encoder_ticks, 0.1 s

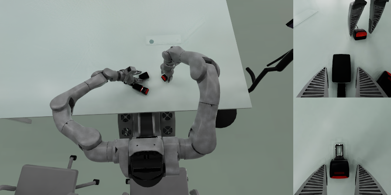R joints 28 -12 -157 -79 -132 -3 -43, 539 -163 25, -1 -1 -100, -84 -55 1, 76. L joints 20 55 91 -98 -55 23 -23, 547 22 25, 26 -65 -71, -93 -37 1, 74. Camera -6 -11 1284, 29 0 -96, -3 -100 -1
2365,1912,257,1150,544,2019,1559,76,2279,2678,3081,929,1427,2307,1787,74

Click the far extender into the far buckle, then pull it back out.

2363,1913,259,1147,543,2022,1569,76,2283,2675,3082,936,1431,2300,1786,76
